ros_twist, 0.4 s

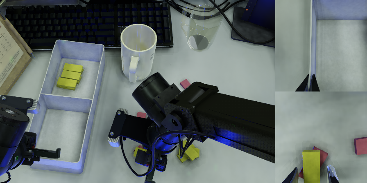R 253 -58 25, 6 24 -97, 96 -27 -1, 34. L 260 189 60, 56 -8 -83, -14 -99 0, 2. Camera -5 -5 711, 51 -4 -86, -1 -100 4

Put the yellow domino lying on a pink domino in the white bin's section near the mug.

right_twist: {linear: {x: 0.000, y: 0.002, z: 0.002}, angular: {x: 0.00, y: 0.00, z: 0.00}}
right_gripper: {position: 0.035}
left_twist: {linear: {x: 0.000, y: 0.000, z: 0.000}, angular: {x: 0.00, y: 0.00, z: 0.00}}
left_gripper: {position: 0.000}
